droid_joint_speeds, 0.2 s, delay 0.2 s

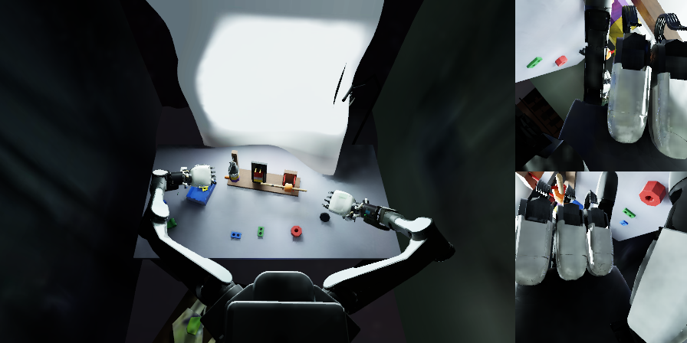R joints -65 -35 59 -37 60 -51, 370 -260 117, -20 22 -95, -47 -88 -10, 53, tips 42 116 74, 45 36 81, 22 79 11, 36 77 -2, 48 77 -19. L joints 49 -63 112 65 -75 50, 511 343 92, 26 6 -96, 23 -97 0, 48, tips 18 -110 82, 19 -36 84, 16 -73 18, 32 -72 8, 49 -71 -4. Camera -127 50 1248, 51 3 -86, 6 -100 0

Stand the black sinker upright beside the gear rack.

[0.22, -0.67, 1.03, -0.41, 0.26, 0.96, 0.54, 0.001, -0.007, -0.001, 0.000, 0.008, -0.001, 0.000, 0.000, 0.000, 0.000, 0.000, 0.000, 0.000, 0.000, 0.000, 0.00, 0.00, 0.00, 0.00, 0.00, 0.00, 0.42, 0.000, 0.000, 0.000, 0.000, 0.000, 0.000, 0.000, 0.000, 0.000, 0.000, 0.000, 0.000, 0.000, 0.000, 0.000]
